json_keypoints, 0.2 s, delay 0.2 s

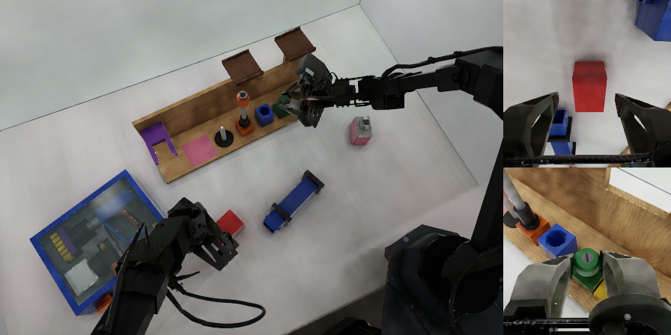R 495 -277 65, 63 49 -61, 60 -80 -2, 27. L 288 26 80, 4 -22 -98, 97 23 -1, 67. Camera 153 15 763, 31 -17 -94, -51 -86 -1
{"right": {"points": [419.5, -336.2, 137.5, 480.5, -258.5, 65.3, 509.1, -296.4, 64.4]}, "left": {"points": [283.1, 52.5, 196.7, 330.8, 36.4, 79.3, 245.6, 16.6, 80.0]}}

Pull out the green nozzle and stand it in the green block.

{"right": {"points": [420.7, -336.9, 130.2, 490.2, -270.0, 58.1, 502.2, -285.9, 57.7]}, "left": {"points": [283.2, 52.5, 196.7, 330.8, 36.4, 79.3, 245.7, 16.5, 80.0]}}
